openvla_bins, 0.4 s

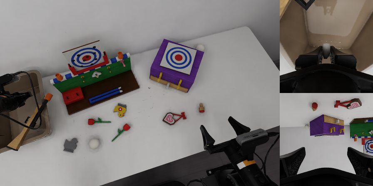R 262 108 604, -28 -71 65, -96 25 -14, 100. L -481 29 717, -19 -6 98, -89 43 -15, 15. Camera 767, 0 -39 -92

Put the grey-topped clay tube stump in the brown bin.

128 128 128 128 128 128 255 121 140 148 123 127 127 0
